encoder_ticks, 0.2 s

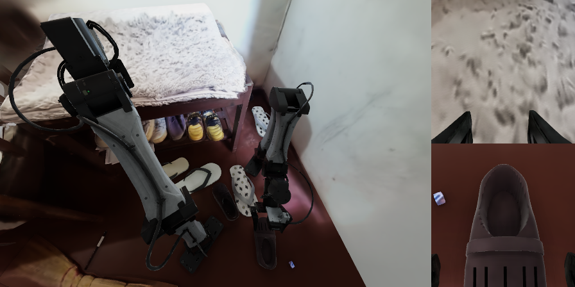R joints 123 72 14 24 -1 0, -175 37 70, -46 69 -56, 83 56 0, 98. L joints -20 104 140 -61 0 0, 437 68 483, 85 -32 -41, -35 -94 1, 44. Camera -21 189 750, 30 -42 -86, -79 -61 1
3445,2870,2206,2319,2039,2043,98,1819,3232,3647,1356,2051,2047,44

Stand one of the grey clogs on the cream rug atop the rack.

3446,2991,2200,2431,2042,2043,98,1821,3154,3574,1352,2052,2047,45
